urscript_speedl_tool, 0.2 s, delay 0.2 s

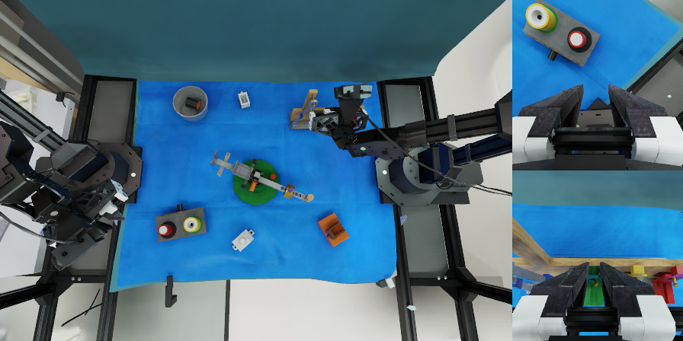R 231 667 348, -5 63 78, 100 0 6, 11. L -308 566 11, 23 94 -25, -75 1 -66, 28. Camera 772, 2 97 23, 100 -2 0

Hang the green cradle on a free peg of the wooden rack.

speedl(in_tool([0.000, -0.002, 0.001, 0.01, 0.00, 0.00]), a=5) # right
rq_move(152) # right
speedl(in_tool([0.000, 0.000, 0.000, 0.00, 0.00, 0.00]), a=5) # left
rq_move(141) # left
